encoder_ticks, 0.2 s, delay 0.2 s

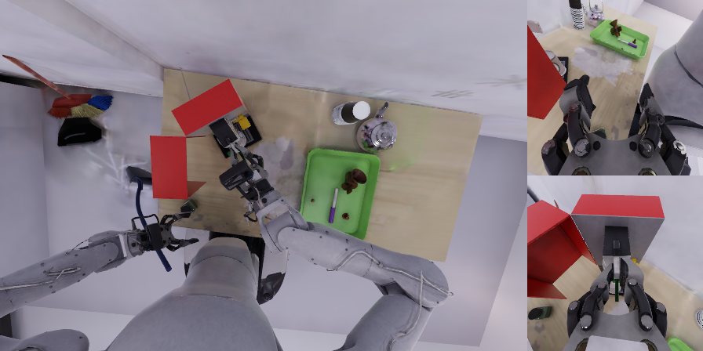R joints -39 -40 5 -126 -39 38 13, 386 0 297, 72 60 -36, 64 -77 0, 10. L joints 91 -11 -22 -120 64 -7 33, 122 118 220, 28 -92 -27, -92 -34 20, 74. Camera 435 -65 912, -18 -3 -98, 11 -99 1
1600,1593,2110,613,1606,2479,2197,10,3080,1922,1800,688,2772,1973,2428,74

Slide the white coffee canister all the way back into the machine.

1587,1526,2103,659,1583,2532,2186,0,3080,1922,1800,688,2772,1973,2428,75
